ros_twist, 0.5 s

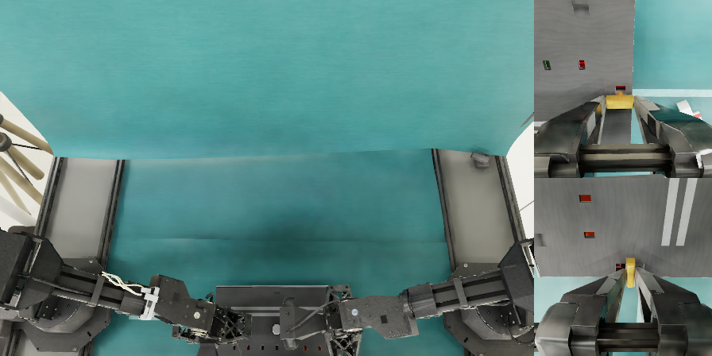R -49 -127 74, 0 0 -100, 100 2 0, 8. L -55 120 68, -1 1 -100, -1 100 1, 26. Camera -147 -4 1031, 42 3 -91, 2 -100 -2

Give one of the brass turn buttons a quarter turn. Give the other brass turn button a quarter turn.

right_twist: {linear: {x: 0.000, y: -0.001, z: 0.000}, angular: {x: 0.00, y: 0.00, z: 0.00}}
right_gripper: {position: 0.023}
left_twist: {linear: {x: 0.001, y: 0.000, z: 0.000}, angular: {x: 0.01, y: -0.01, z: 0.01}}
left_gripper: {position: 0.040}
